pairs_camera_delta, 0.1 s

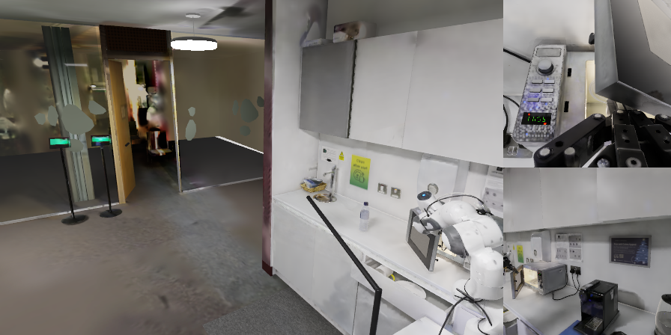R 1065 364 1693, 56 65 51, -50 -22 84, 0. Camera 1060, 0 -96 -27

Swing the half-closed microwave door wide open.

position x=-39 y=-10 z=+6 rotation rx=+2.1 ry=-0.2 rz=-1.5
